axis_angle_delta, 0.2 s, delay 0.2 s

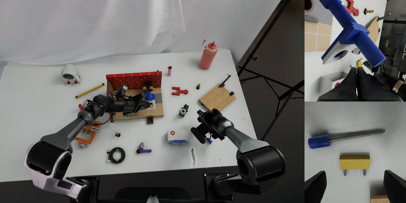R 258 -289 59, 14 -22 -97, 83 55 0, 73. L 333 12 182, 24 -78 -57, 17 -55 82, 0. Camera -7 -10 940, 42 0 -91, -3 -100 -1

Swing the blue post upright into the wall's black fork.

right position: -0.1 0.0 0.0; rotation: -0.16 0.98 -0.13 0.1; gripper: 7.3
left position: 0.4 -0.8 -0.9; rotation: 0.50 -0.86 -0.13 0.2
